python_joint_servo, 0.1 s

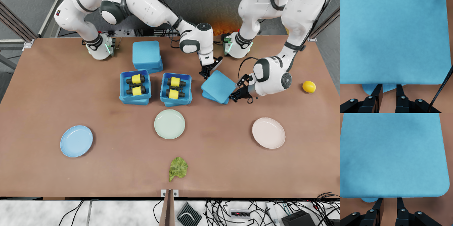R joints 69 56 5 -69 -17 141 36, 249 266 71, 21 23 -95, 75 -66 0, 24. L joints -1 13 -7 -143 -27 141 147, 391 424 52, -26 -28 -92, -75 66 1, 24. Camera 823 19 936, -33 -1 -94, 0 100 -1
right.servo_j([1.211, 0.979, 0.086, -1.212, -0.299, 2.469, 0.620])
right.gripper.move(0.024)
left.servo_j([-0.014, 0.218, -0.117, -2.501, -0.473, 2.456, 2.572])
left.gripper.move(0.024)

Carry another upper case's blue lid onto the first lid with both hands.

right.servo_j([1.213, 1.100, 0.068, -1.075, -0.303, 2.475, 0.625])
left.servo_j([-0.003, 0.294, -0.142, -2.481, -0.527, 2.479, 2.634])
